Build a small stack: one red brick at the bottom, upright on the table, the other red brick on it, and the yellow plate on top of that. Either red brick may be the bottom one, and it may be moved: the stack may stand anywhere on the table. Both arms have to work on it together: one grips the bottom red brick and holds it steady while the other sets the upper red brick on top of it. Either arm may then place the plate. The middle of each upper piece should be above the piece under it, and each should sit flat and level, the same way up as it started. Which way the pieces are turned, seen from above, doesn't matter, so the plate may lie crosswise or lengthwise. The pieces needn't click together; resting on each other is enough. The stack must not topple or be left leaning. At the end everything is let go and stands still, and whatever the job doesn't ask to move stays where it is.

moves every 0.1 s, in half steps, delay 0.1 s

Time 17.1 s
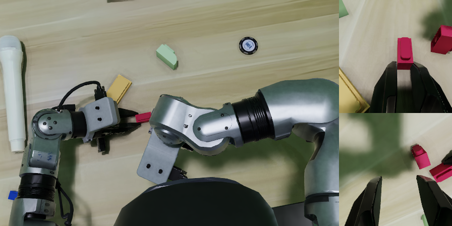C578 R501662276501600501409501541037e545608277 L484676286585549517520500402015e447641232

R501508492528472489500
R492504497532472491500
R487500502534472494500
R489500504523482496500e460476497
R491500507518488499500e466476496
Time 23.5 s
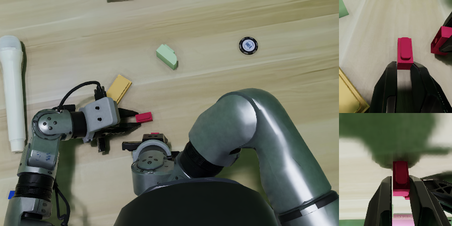C578 R493673277500590545400501497015e522604273 L484676286585549517520500402015e445640232

R515484494498502500490
R529466487494506499490
R541462487486518502490
R543468487477526502490
R540480493473532502490
R532486489471532503490
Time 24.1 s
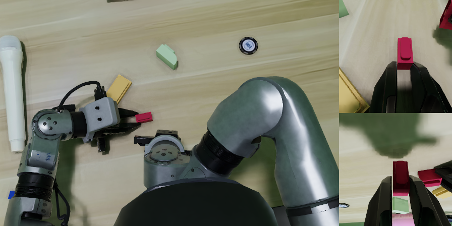C578 R500667277504593537400500509015e529600276 L484676286585549517520500402015e445640232

R524492490473532505490
R517494493472534507490
R509496495472532507490
R504494499474534510490
R500494502476534512490
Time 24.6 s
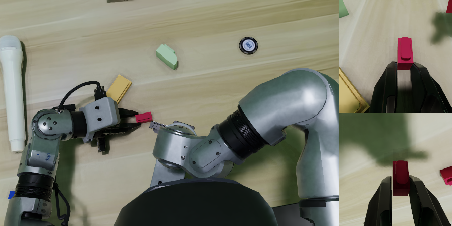C578 R506667276507598516406501534015e540601278 L484676286585549517520500402015e445640232

R498494502475536514490
R493494503477534514490
R491494505477536516490
R489494506479536517490
R489494506479536519490
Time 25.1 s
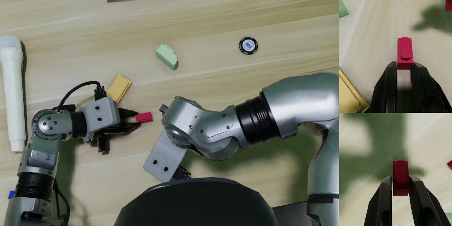C578 R506667276501600497419502558015e547605277 L484676286585549517520500402015e445640232

R486494508480534521490
R486494508482534521490
R482492509484536524490
R482492509484536524490
R482492511486536524490
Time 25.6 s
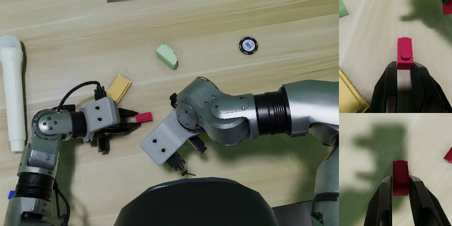C578 R505667277485598484436503577015e553609275 L484676286585549517520500402015e445640232

R482490511488536524490
R482490511487536526490
R483490513489536527490e528534478
R482490513491536529490
R481488517493536527490
